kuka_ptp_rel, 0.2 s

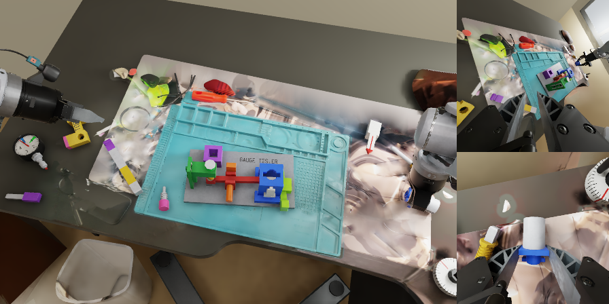R joints -1 -46 -34 -72 -153 -41 -56, 446 -334 22, -7 -19 -98, -95 30 1, 40. L joints -10 -18 35 -64 -81 37 -62, 446 373 167, 27 -65 -71, -41 -75 52, 19. Camera 83 40 790, 47 7 -88, 16 -99 0

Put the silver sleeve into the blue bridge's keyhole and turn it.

R: PTP_REL {A1 2.67, A2 1.06, A3 0.00, A4 -1.55, A5 0.12, A6 -1.10, A7 -2.87}
R: GRIP(0.0)
L: PTP_REL {A1 -1.54, A2 0.60, A3 -0.36, A4 -5.65, A5 2.47, A6 -1.36, A7 1.95}
L: GRIP(24.0)
